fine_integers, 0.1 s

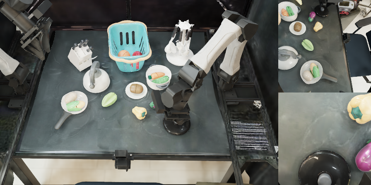R -191 -227 50, -6 25 -97, 98 19 -1, 47. L -78 271 310, -26 -64 -73, -96 10 25, 52. Camera -828 -54 1036, 62 -1 -79, -2 -100 0
-19079,-22674,5019,-18609,-22525,-2360,4652,-7795,27147,31011,17030,-17181,3772,5207

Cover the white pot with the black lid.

-18803,-22557,3275,-18543,-22705,-2439,4694,-7794,27166,31010,17048,-17168,3771,5210
